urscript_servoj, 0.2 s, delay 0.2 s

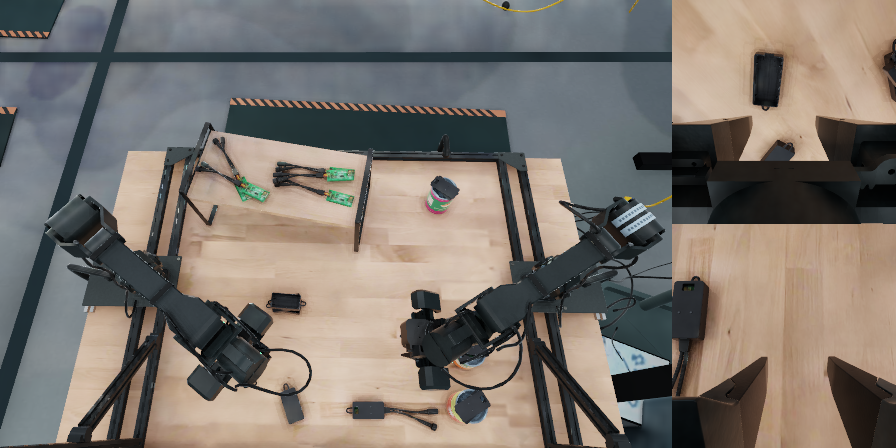R joints 31 89 55 -26 14 26, -150 -121 113, -3 54 -84, 100 3 -2, 33. L joints -35 91 62 -53 -1 -2, -177 218 100, -7 -11 -99, 82 -57 1, 57. Camera -301 31 1027, 42 0 -91, 1 -100 1
servoj([0.5399, 1.5619, 0.9569, -0.4576, 0.2514, 0.4473]) # right
rq_move(148) # right
servoj([-0.6165, 1.5903, 1.0807, -0.9319, -0.0133, -0.0355]) # left
rq_move(73) # left

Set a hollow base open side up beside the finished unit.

servoj([0.5600, 1.6617, 1.0652, -0.5368, 0.2539, 0.4494]) # right
rq_move(153) # right
servoj([-0.7295, 2.1817, 1.6756, -1.4144, 0.0173, -0.0346]) # left
rq_move(78) # left
